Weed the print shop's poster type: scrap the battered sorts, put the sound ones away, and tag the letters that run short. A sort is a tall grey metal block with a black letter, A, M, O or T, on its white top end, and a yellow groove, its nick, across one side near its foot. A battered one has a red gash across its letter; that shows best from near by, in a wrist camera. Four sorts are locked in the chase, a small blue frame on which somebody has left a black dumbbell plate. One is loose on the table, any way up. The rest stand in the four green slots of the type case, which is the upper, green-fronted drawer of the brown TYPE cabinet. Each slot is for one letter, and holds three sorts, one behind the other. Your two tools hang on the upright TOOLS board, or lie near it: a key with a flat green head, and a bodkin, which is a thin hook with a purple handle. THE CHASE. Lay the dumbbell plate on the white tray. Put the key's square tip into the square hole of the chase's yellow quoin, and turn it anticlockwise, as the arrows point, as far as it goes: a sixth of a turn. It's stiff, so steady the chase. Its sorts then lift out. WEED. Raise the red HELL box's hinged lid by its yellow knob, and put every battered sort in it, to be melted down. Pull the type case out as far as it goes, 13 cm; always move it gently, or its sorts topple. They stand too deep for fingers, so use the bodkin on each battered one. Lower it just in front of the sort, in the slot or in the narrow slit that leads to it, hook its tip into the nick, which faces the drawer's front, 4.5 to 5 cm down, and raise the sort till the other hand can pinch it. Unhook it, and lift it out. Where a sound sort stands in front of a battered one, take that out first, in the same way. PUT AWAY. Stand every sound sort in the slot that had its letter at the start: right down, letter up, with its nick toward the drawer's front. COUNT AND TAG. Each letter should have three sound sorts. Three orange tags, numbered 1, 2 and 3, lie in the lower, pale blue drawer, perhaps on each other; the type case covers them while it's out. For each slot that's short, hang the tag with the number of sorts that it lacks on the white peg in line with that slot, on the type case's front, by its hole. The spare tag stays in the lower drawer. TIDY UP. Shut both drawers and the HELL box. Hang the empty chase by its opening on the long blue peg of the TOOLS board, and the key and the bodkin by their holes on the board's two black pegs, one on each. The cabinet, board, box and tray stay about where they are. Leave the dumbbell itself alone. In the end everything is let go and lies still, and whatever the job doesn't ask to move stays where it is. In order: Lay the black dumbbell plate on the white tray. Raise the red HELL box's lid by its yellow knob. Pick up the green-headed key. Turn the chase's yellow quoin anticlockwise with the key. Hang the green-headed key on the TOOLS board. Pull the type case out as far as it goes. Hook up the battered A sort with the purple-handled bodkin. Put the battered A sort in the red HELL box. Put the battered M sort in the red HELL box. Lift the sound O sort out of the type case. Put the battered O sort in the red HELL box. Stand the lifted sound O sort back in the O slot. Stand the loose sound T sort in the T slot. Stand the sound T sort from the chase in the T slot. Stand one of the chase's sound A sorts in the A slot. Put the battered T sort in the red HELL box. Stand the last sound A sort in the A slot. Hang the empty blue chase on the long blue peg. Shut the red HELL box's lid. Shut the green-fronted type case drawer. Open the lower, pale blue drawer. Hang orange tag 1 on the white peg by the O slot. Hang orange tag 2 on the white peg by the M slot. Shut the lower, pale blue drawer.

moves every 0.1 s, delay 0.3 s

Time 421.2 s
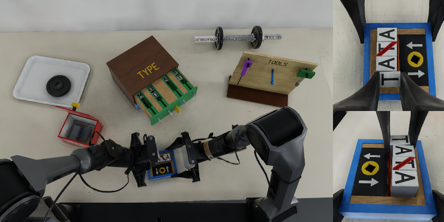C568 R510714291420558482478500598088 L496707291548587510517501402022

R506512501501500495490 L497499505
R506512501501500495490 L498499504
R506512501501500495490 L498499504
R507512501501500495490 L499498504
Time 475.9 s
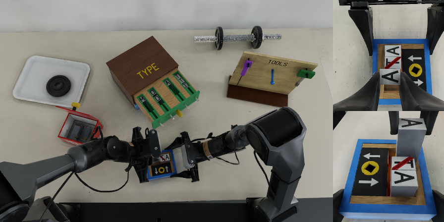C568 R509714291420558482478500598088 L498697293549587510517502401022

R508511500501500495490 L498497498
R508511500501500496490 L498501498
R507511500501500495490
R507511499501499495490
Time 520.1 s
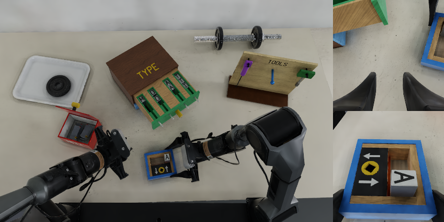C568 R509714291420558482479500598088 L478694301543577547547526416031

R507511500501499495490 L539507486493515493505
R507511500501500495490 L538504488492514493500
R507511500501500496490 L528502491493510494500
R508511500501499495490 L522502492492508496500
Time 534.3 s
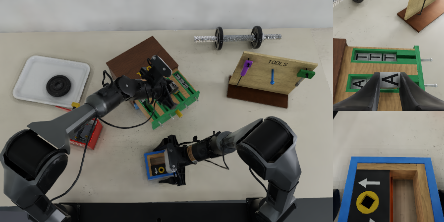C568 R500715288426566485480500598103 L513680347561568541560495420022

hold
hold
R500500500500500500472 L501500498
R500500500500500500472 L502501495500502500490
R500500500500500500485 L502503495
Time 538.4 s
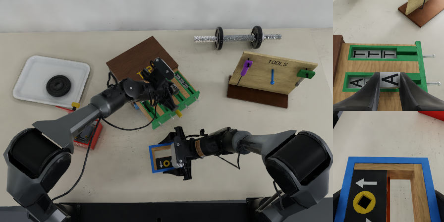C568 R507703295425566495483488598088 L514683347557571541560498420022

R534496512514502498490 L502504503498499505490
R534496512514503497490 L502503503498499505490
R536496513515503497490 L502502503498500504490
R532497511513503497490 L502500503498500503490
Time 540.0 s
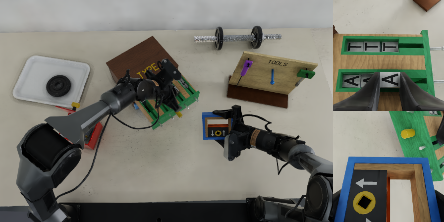C568 R549692321439561550487430570088 L514689347549579537560501420022

R528494513511501490490 L501494502
R531492517513501488490 L502494502
R526494514511500490490 L501495502
R528493515511499488490 L501495502501499500514
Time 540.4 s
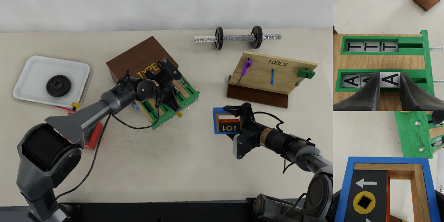C568 R558691324445560558480424561088 L514689347549579536559500420022

R532493517511500488490 L501496502501499500509
R527495514509500490490 L501496502
R529496515509499488490 L502494504
R532496517509498487490 L503495503
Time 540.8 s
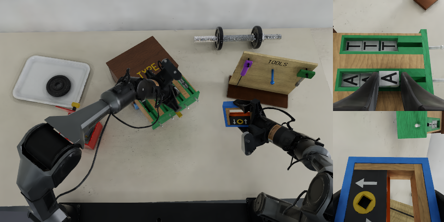C568 R569687331454558567468418548088 L514689346548581535559500419031

R526497514507498489490 L502495503
R526497513507498489490 L502496502
R526498512507498489490 L501497502
R525499512507498489490 L501498501
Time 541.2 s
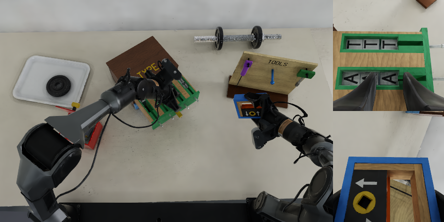C568 R578685336460556572457419539088 L514689347548580536560500420031

R522499511505498490490 L496494499
R519499510504499492490 L492490497
R516500509503499494490 L490489495
R514501507503499495490 L489494494
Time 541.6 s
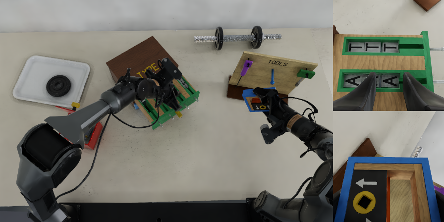C568 R585683341464554576445422530088 L514686348549579537560501420031

R509503504501500497490 L490501494
R506503504 L490503494497500502500
R504504506 L490503494497500502500
R504504507 L489501494497500502500
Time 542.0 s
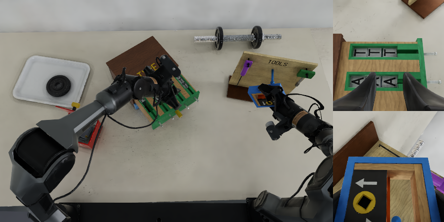C568 R589682343466553578440424526088 L514682347550577539560502420031

R504505508499500500490 L489501494497499501500
R504505507 L489501494497499501500
R503505505 L491504495497500502500
R502505503 L493506496497500502500
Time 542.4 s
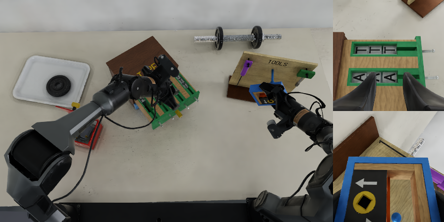C568 R590682345466553578439425525088 L512680346550578539559502420031

R501505502 L494507497497500502500
R501505501 L495507497
R501505501 L495506497
R502504501 L495506498
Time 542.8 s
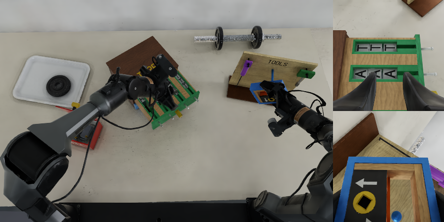C568 R590682345466553578439425525088 L511679345550578538559502420031

R502503501 L496505498
R502501501 L497505498
L498503499
L499502499
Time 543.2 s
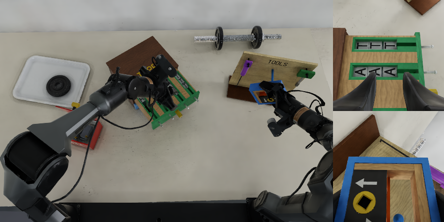C568 R590683345466554577440425526088 L510680345549579537559501420031

hold
hold
hold
hold
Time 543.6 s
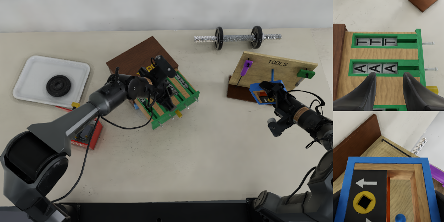C568 R590683346467554577440425526088 L510681344548580536560500420031

R503499503501501501490 L490498498499498501500
R505499506502501501490 L479496496497497502500
R505499509 L467493494495495503500
R503499511 L460491493495494504500
R502499511 L461491493495494504500
R502500511 L460491492494493504500
R504501511 L459491492494493504500
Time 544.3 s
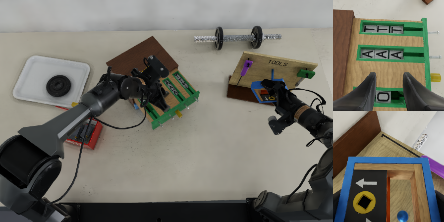C568 R592683348467553578441424526088 L501679342544582535563499423031

R504501511 L460492492494493504500
R504500512 L460492491495492504500
R503500512 L459492491495492504500
R503500512 L461492491495492504500
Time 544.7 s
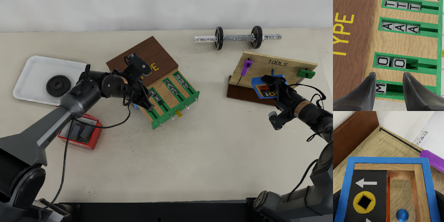C568 R593683352467552578440424525088 L487676340538586533570497428031

R503501511 L460492491495491505500
R503501511 L459492491494490505500
R503500510 L460492491495490504500
R501500506 L459492491495489504500
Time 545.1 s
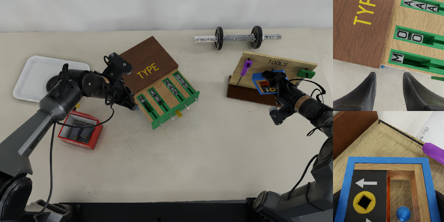C568 R594683357467552578440424525088 L472673336530590531577496437031

R500500503 L459492491495488505500
R500500500 L460492491495488505500
L459496491494488505504
L460499492495488504500
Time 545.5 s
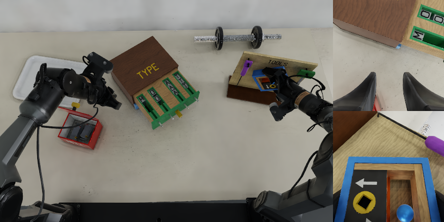C568 R594684359467553578440424525088 L460670334523593530584497446031

L463500493495489504500
L475501495497492503500
L480503495497493502506
L482504496498494502506
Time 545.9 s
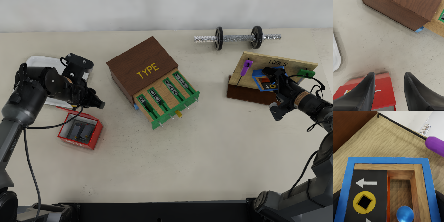C568 R594684359467553578440424526088 L447669331514595527591498459034

L483505496498494502500
L485504496498495502500
L488503497498496501500
L491502498499497501500
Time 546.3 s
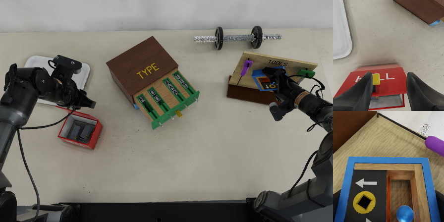C568 R594684359467553578441424526088 L440671329510596525594499466039

L492502498499498501500
L492502498499498501500
L492502498499497501500
L491502497498497501500
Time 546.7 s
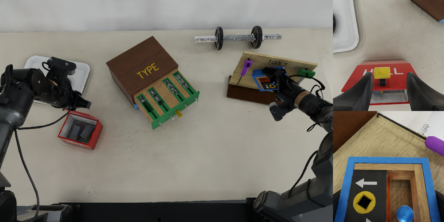C568 R594684359467553578441424526088 L437671328508597524595500469039

L494502498
L497501498
hold
hold
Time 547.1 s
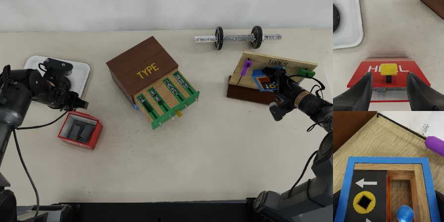C568 R594684359467553578441424526088 L435672328507597523596500472039

hold
R499502500500499497490 L502508501
R498504500499499495490 L504514503500501500500
R499507500498499493490 L505520505
R499508500497499492490 L505522508
R499508499496499491490 L504520508
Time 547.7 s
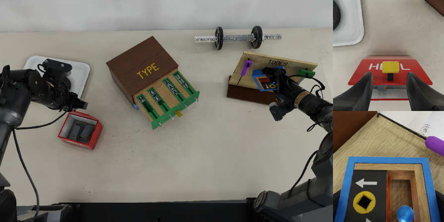C568 R594684359467553578439425526088 L435673327506597522596500473039

R499508499496499491490 L504516507
R499506499497499491490 L503510505
R500505500497500492490 L503506504
R500502500499500494490 L503503503
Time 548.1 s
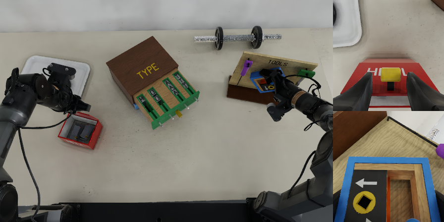C568 R594687359471559575433432529088 L435680329506597522596500473039

R501501499499500496490 L503503503
L503503503501501500472
L503503503501501500472
L502502502500501500486
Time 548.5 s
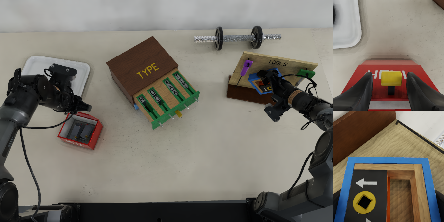C568 R593688359474562574430435530088 L435680329506597522596500473039

L501502501500500500491
L501502501500500500491
L501502500500500500491
R499500500500499500517 L500502500
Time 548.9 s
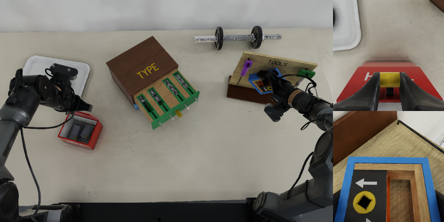C568 R594688359475562574429436530088 L436680330506597523596501472022

R499500500500499500517 L500502499
R499500500500500500511
R499502499 L500501499
R499503499 L500501498
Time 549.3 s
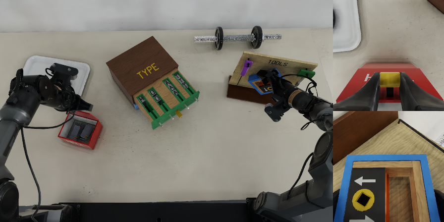C568 R594688359475562574429436529103 L436680330506597524596501472022

R499503499
R499503499
R500502499
R500502499 L497502492
R500502499 L494502486
R503498493 L491505477
R506493487 L490507471
R507488481 L489512469
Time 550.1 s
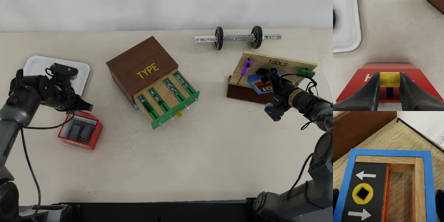C568 R594687359475562575428437529103 L436680329506597525596501473022

R507484478 L490515469
R505486480 L490519472
R503488482 L491522476
R502494488 L493520485
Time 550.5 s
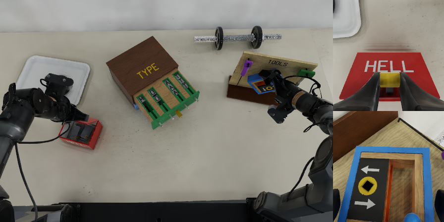C568 R596683354476562575428437529103 L432683318506597522596500473022

R500497493 L496513493506499499490
R500500496 L498505498507499498490
R500500497 L498503500506499498490
R500500497 L498503501505500499490
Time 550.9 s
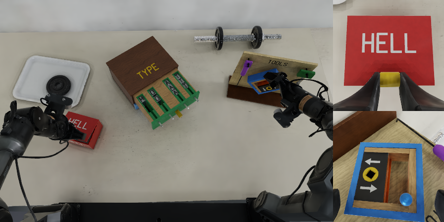C568 R597681351475562575428437528103 L430693309505598519596500472022

R500500497 L499503500504499499490
R500500497 L499502501504499499490
L499500501503499499490
L499501501503500499490
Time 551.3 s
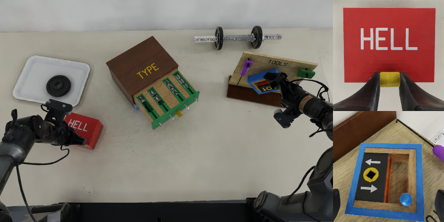C568 R597681351475562574428437529103 L430695308506598521596500472022

L498502501
L498504500
L498503500
L499503500
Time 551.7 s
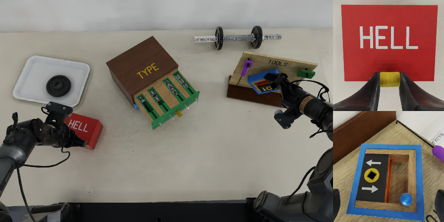C568 R597681351475562574429436529103 L430696308507597523596500472022

L499503500
L498503500
L499503500
L499503500
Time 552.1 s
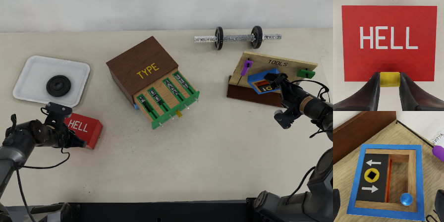C568 R597681351475562574429436529103 L430696308507597524596500472022

L498503500
L498503500
L499503500
L499503500
L499503500
L498503500
L498503500
L499503500
R493501499499504505500 L499503500501499500515
R486502497499507510500 L499503500501499500515
R479503495498511516491 L498502500501499500509
R476502495498514519491 L499496505
R475502495498515520490 L498488504
R476503494497516521494 L498481500
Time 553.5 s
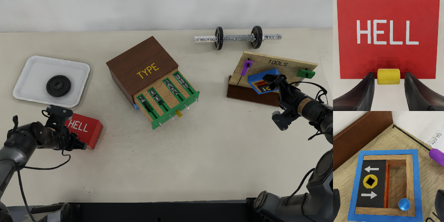C568 R593682349473561575436431534100 L430699306507597522596500472035

R476503494496515521491 L498471497501499500522
R475504494496515521493 L498464494501500500522
R474504494495515521490 L497463492500500500540
R473504493495514521493 L496464491500500501540
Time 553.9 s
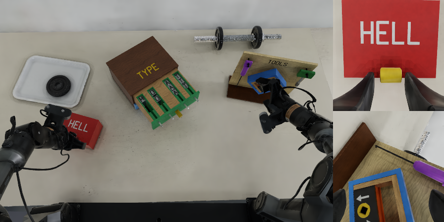C568 R584683345471558576459420545087 L429695307507597524596500473046

R473504493494514522490 L496471492500500501534
R473504492494514522492 L496477493500499501515
R472504492493513522489 L497485496500499501505
R471505492492513522492 L498490498
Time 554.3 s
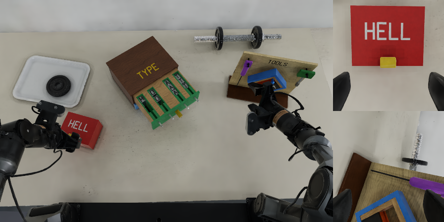C568 R573684342468555577489417555073 L429684304508597524596499472101

R470505491491512522489 L498493499
R469505491491512522493 L498494499
R469506491490511521489 L498494500
R469506490490511521492 L498494500
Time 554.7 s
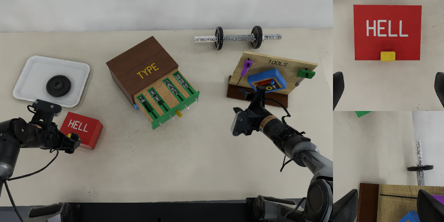C568 R562686338465554576516423562059 L429682303508597523596499472103

R468506490489511521489 L498495500
R468506489488511521492 L499497500
R468506489487511521488
R467506489487510521492
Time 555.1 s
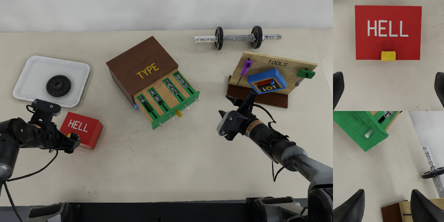C568 R552687334461554574537435567046 L428681303507597524596500473103

R467506489486510520493
R467508489485510520500
R468510489484510518500
R470508492485510517500
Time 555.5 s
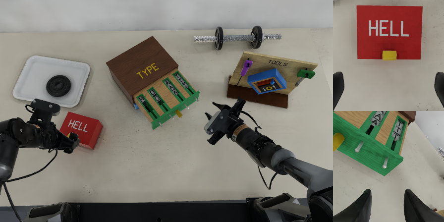C568 R540688330456554571557455569034 L428681303507597524596500473103

R477505496489508512500
R480504497491507510500
R481504497492506508500
R482504497493505508500
